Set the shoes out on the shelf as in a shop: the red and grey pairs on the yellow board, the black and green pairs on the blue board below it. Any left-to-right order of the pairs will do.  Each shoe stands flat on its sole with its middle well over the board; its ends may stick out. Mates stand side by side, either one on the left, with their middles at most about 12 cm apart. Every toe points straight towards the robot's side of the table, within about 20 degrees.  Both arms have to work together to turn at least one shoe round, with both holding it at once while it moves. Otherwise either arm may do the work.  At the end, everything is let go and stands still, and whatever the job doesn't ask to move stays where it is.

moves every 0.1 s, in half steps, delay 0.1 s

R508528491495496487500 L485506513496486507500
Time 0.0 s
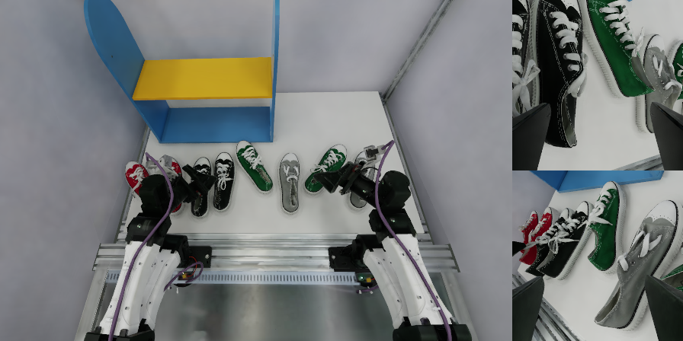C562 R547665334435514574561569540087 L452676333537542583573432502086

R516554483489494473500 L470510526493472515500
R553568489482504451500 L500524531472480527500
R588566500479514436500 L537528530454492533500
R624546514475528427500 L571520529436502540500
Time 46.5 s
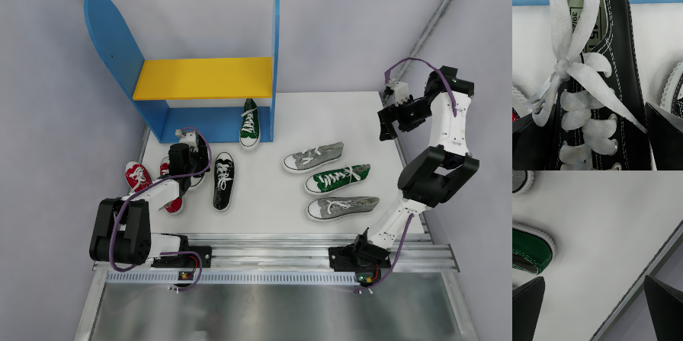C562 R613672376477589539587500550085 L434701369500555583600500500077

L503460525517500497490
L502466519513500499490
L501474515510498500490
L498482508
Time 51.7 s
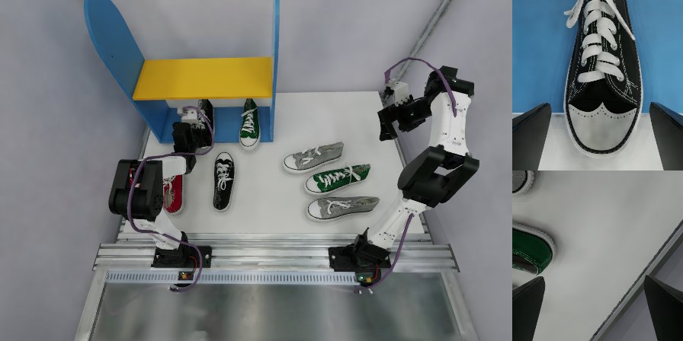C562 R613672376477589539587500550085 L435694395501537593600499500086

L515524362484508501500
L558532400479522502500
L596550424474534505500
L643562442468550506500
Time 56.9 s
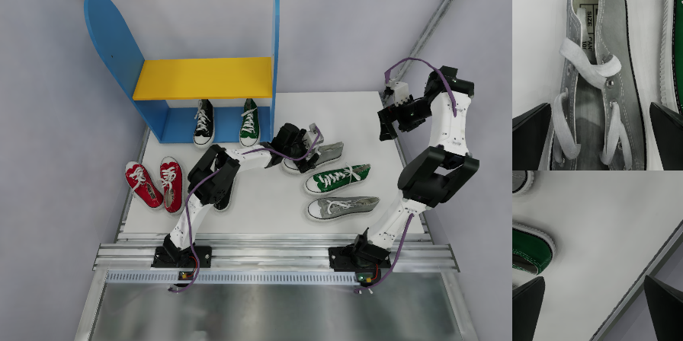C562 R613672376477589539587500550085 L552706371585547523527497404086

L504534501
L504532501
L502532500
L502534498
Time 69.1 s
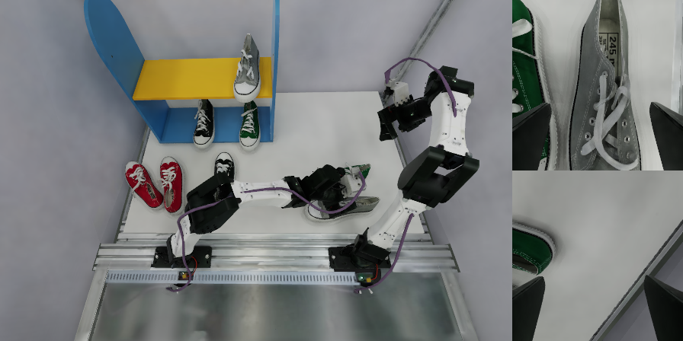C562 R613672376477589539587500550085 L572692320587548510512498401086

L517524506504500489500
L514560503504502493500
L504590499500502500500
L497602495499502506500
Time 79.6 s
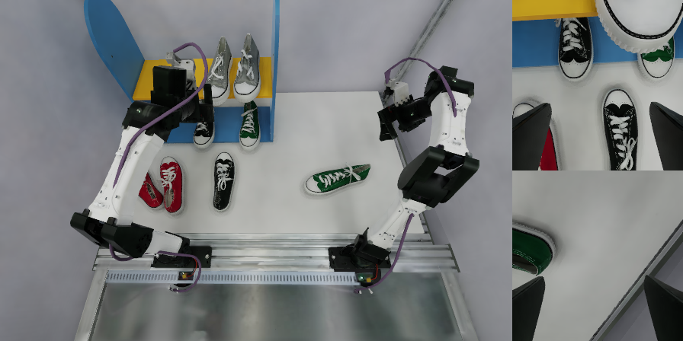C562 R613672376477589539587500550085 L448639373503561579600499497085

L405644382418484499500
L406642384419486497500
L406642386419486495500
L407648388417488495500
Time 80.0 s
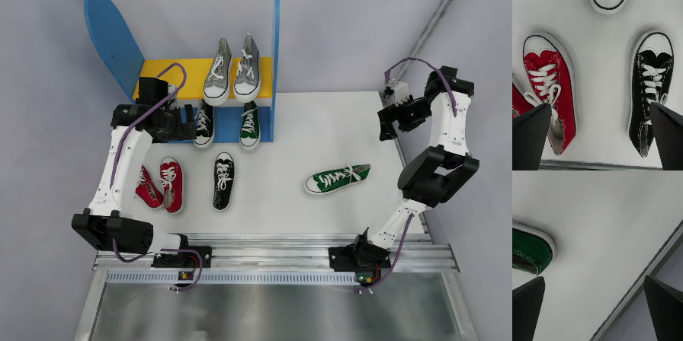C562 R613672376477589539587500550085 L431656361496584555599497510085

L408650386416488492500
L415638398422488490492
L423626408431488487492
L452600428451492490494
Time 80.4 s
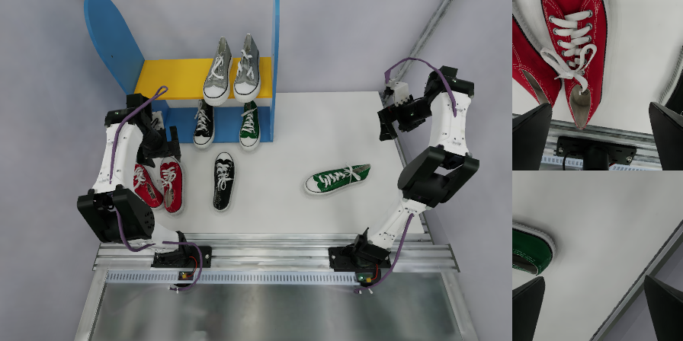C562 R613672376477589539587500550085 L415677350495597523597499524081

L476580442465498491500
L501556449475502493500
L511542457481506494500
L513532460483506494500
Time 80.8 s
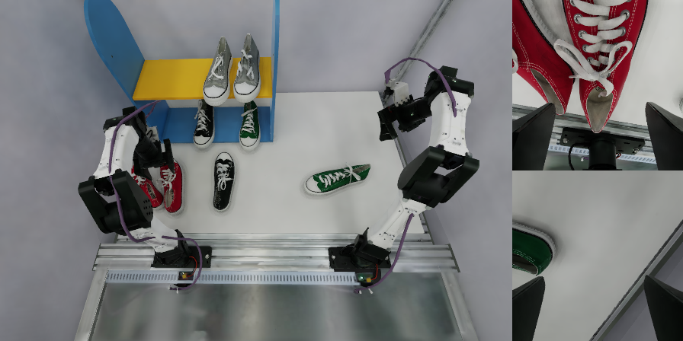C562 R613672376477589539587500550085 L409687345498600509596499529078

L510526461482506496500
L509518465484504497500
L509516465484504497500
L510516463484504497500
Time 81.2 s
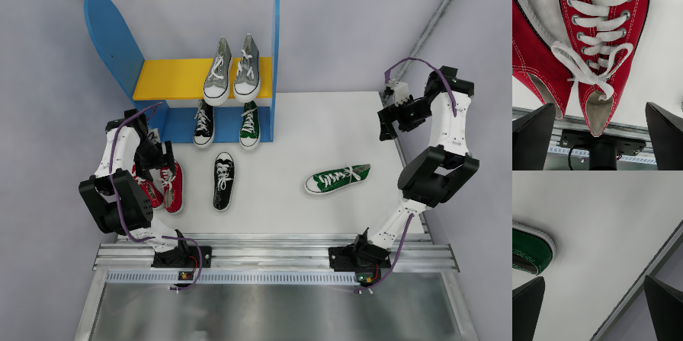C562 R613672376477589539587500550085 L409689344498600509596499528078

L510514463482504496500
L507512465484504497500
L505506475488502498500
L504502480492502498500
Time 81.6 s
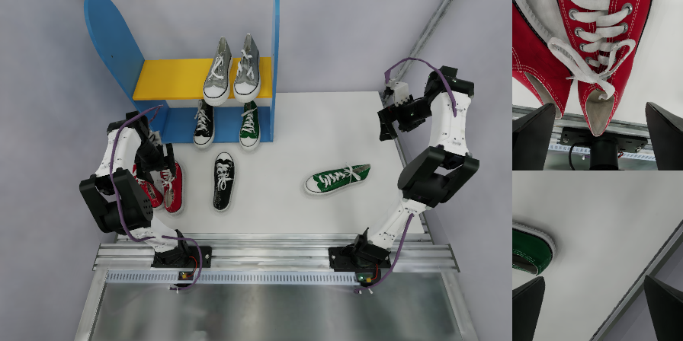C562 R613672376477589539587500550085 L410691342499600505596499527078

L502500488
L501498494
hold
hold
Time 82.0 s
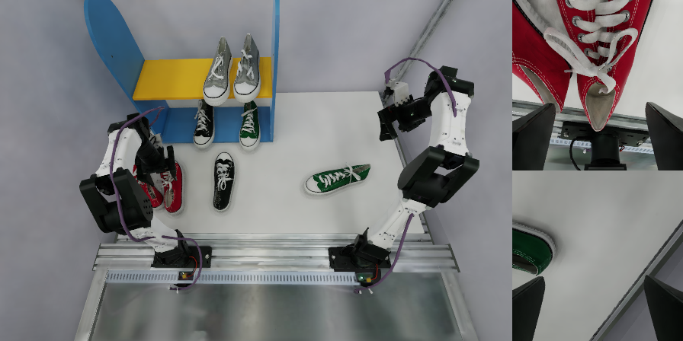C562 R613672376477589539587500550085 L410691340500600502596499527078

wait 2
L493510523511500504500
L488522547521500507500
L491562541519500506500
L494592536517502506500
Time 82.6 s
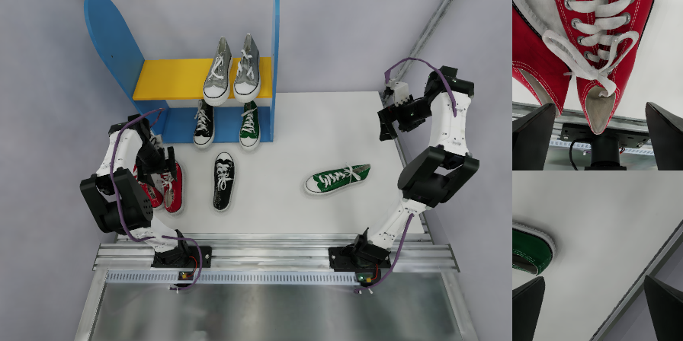C562 R613672376477589539587500550085 L410693341500600503596499527078

L502606511506502501500
L506600499500502500500
L503574505502502500500
L502552509504502501500
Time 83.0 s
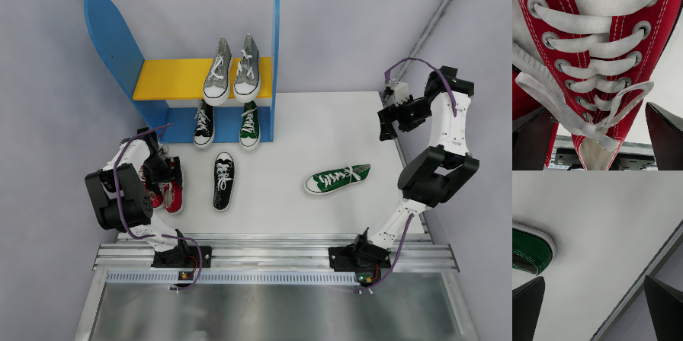C562 R613672376477589539587500550085 L412708338501600501596498526078

L498532510502502502500
L497528505
L495524503
L495522503
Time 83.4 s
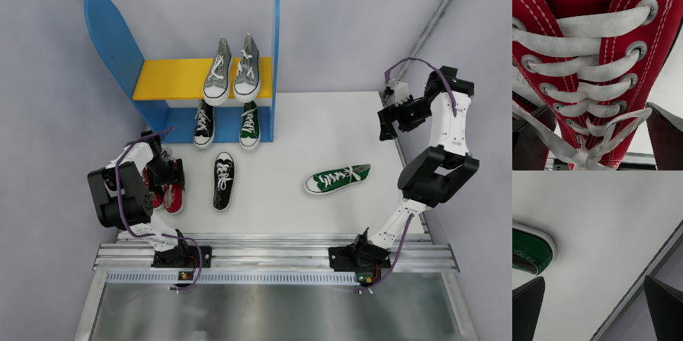C562 R613672376477589539587500550085 L412711338502600502597498525078

L494518501
L494518499
L499510487492500500460
L503500476488500499460
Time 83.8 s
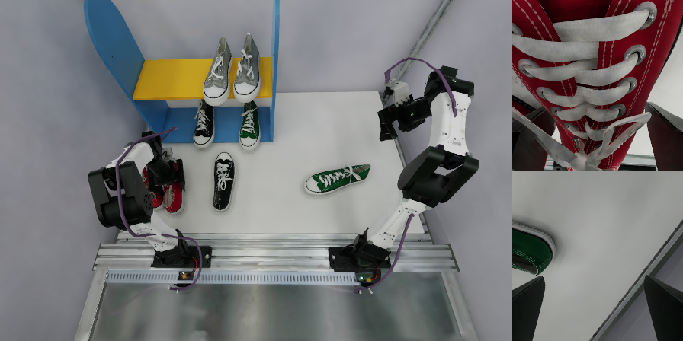C562 R613672376477589539587500550085 L412712338501600502597498525075

L502474472486506497460
L502450470484512497460
L504416460483538494460
L504386464489562494490
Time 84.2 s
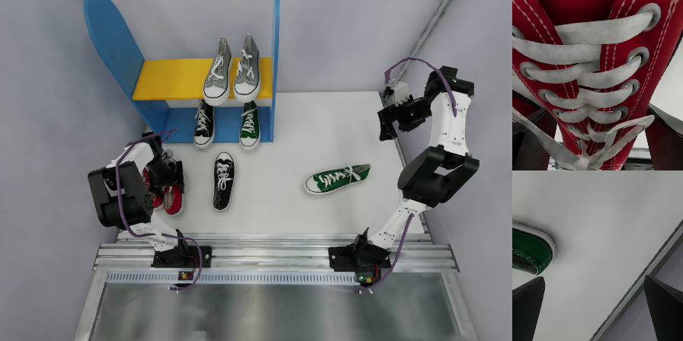C562 R613672376477589539587500550085 L413710335503600496598498522072

L502362488501592494490
L506348501509614494490
L507356524513632495490
L507370536513640495490
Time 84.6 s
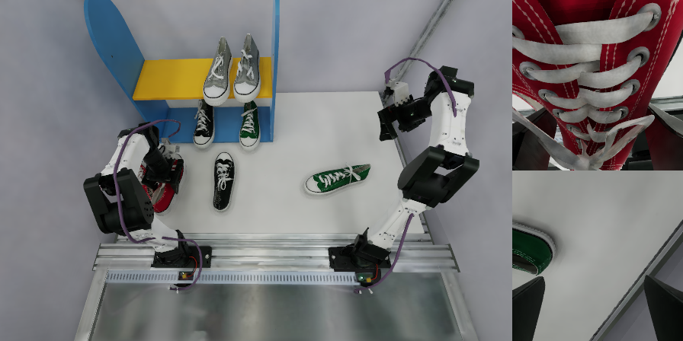C562 R613672376477589539587500550085 L413694334503600493598496483072

L500398557513644495490
L498416577513648497490
L492452605515646499490
L492482625516644501490
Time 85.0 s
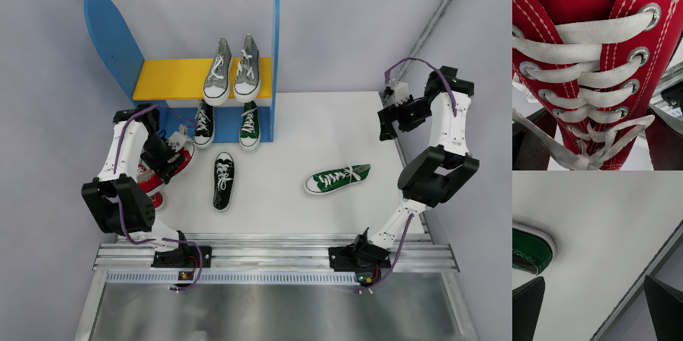C562 R613672376477589539587500550085 L413680342502600498567497426072

L485526640518632504490
L480550653522622505490
L477588646522598503490
L471612635520576500490
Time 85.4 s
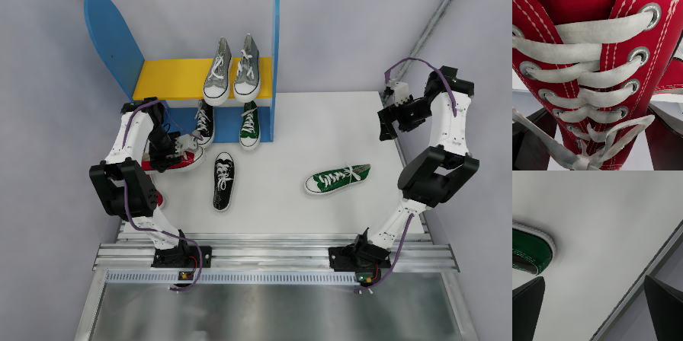C562 R613672376477589539587500550085 L411687357501600497513497401072

L475620599515550499490
L478620563507530497490
L489596534505516497490
L497572522505508497490
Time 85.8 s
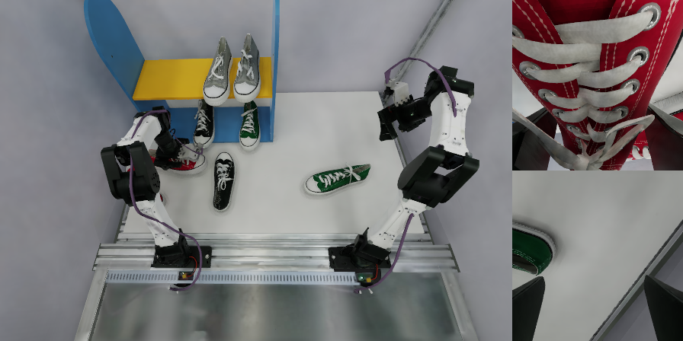C562 R613672376477589539587500550085 L407707367501600496487496401072

L501544515507504497490
L502528509505502497490
L503528507
L503528507
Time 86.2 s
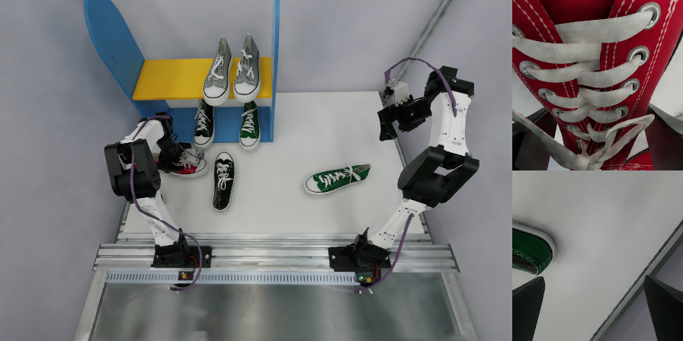C562 R613672376477589539587500550085 L407712367501600496485496401072

L503528505
L504526501499500496490
L506516483491500494515
L510506463483500492515
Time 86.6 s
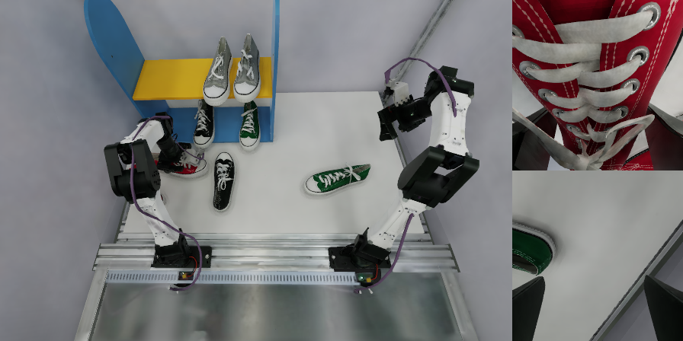C562 R613672376477589539587500550085 L407712367501600496485496401072

L510464463481500492514
L510420463483500492500
L515388489494484489500
L519368508507466485500
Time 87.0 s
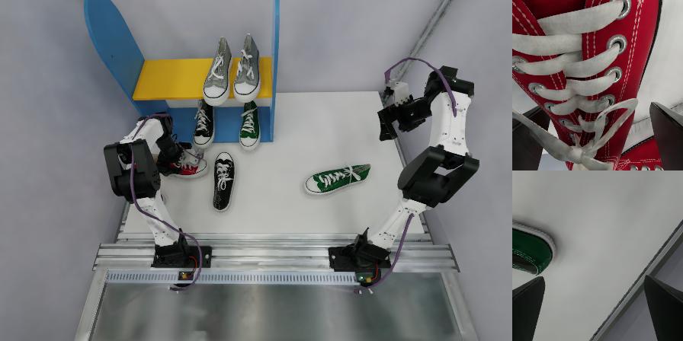C562 R613672376477589539587500550085 L407708364502599490485490402086

L528388520516426473500
L534414524518392463500
L527438526524362454500
L519450535529346449500
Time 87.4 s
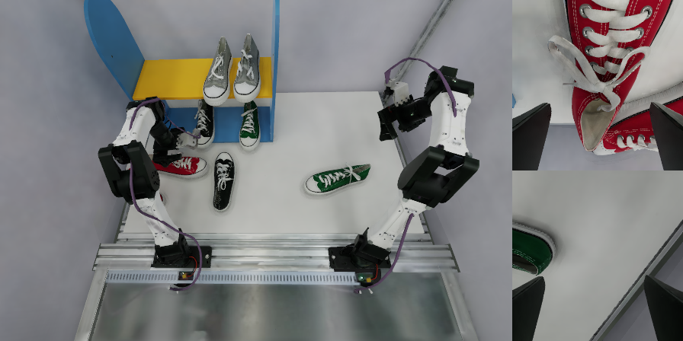C562 R613672376477589539587500550085 L409696368513599498513496401086

L510450541541338453500
L505444546548334455500
L500444539555332463500
L491440541562330470500
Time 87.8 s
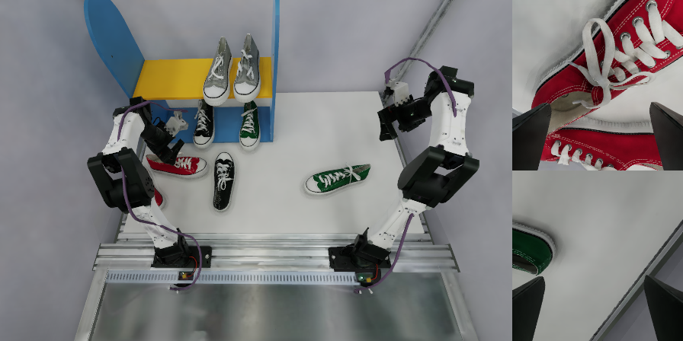C562 R613672376477589539587500550085 L409693368520595522576499435086

L480444535567326482500
L466444527569322494500
L462448516570320509500
L466450507570320517500
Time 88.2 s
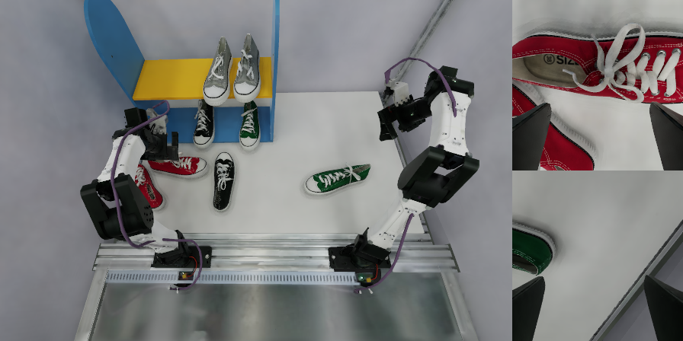C562 R613672376477589539587500550085 L408691364494588548600502508086

L471456494568328529500
L470460479562332538500
L473460474554346546500
L476460468543358550500
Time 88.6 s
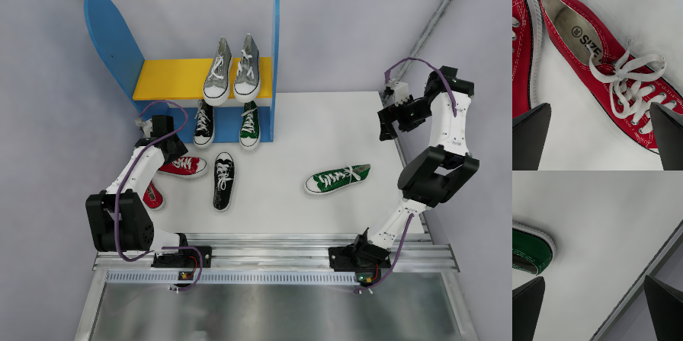C562 R613672376477589539587500550085 L409689361449575543570506571086

L482458506535382548500
L491450541535402546500
L495462560535430538500
L495482562533456529500
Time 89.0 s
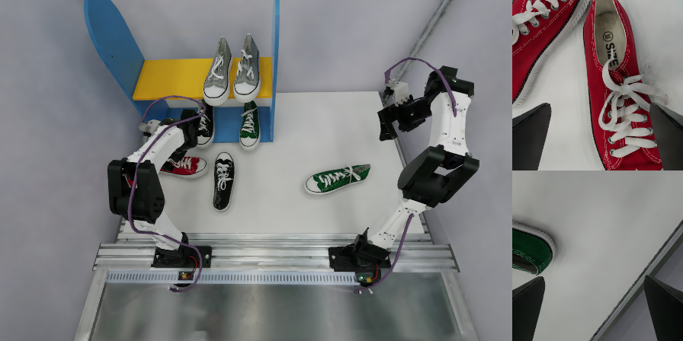C562 R613672376477589539587500550085 L410688364423562516526507596086

L487498524520476523500
L483500505512486519500
L485492505511492517500
L487490505507496516500
